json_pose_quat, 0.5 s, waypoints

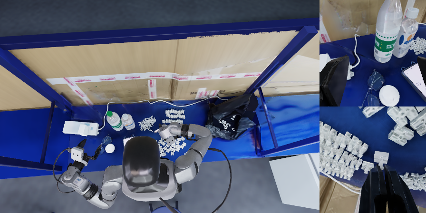R 261 -79 37, 42 1 -91, -40 90 -18, 4. L 163 281 181, 89 -36 -29, -37 -93 4, 80. Camera -34 -40 1026, 40 -2 -91, -7 -100 0
{"right": {"position": [0.261, -0.079, 0.037], "rotation": [0.213, -0.218, 0.952, -0.044], "gripper": 0.004}, "left": {"position": [0.163, 0.281, 0.181], "rotation": [0.128, 0.790, -0.138, 0.584], "gripper": 0.080}}

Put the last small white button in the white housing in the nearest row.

{"right": {"position": [0.264, -0.080, 0.037], "rotation": [0.217, -0.214, 0.951, -0.048], "gripper": 0.000}}
